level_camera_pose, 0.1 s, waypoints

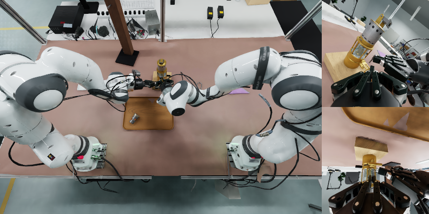R -6 768 498, -26 45 85, -96 -1 -28, 9. L -34 794 479, 93 30 22, 37 -64 -67, 0. Camera 935, -1 94 35, 100 1 0
R499692374474545585404499472009 L492699370593530522537436433000

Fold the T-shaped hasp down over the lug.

R499693376476543587403500474000 L492698370593531522537435433000
